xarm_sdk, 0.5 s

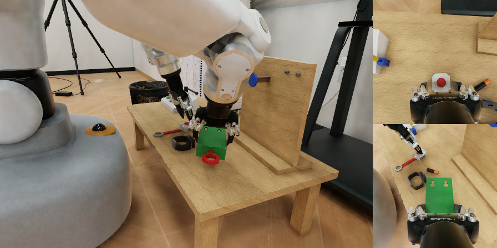R 440 -262 297, 20 51 -84, 86 -50 -10, 70. L 492 10 260, 34 4 -94, 10 -99 0, 62. Camera 162 -740 559, 37 85 -36, 92 -40 0
right.set_servo_cartesian([440.4, -261.7, 297.3, -173.4, -32.5, 56.2])
right.set_gripper_position(586)
left.set_servo_cartesian([491.9, 10.4, 260.1, -179.8, -19.8, 5.8])
left.set_gripper_position(524)

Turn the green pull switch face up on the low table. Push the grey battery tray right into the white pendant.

right.set_servo_cartesian([440.7, -211.5, 352.9, -132.9, -38.4, 21.6])
right.set_gripper_position(461)
left.set_servo_cartesian([479.6, 16.0, 318.0, -194.5, -34.1, -3.2])
left.set_gripper_position(614)
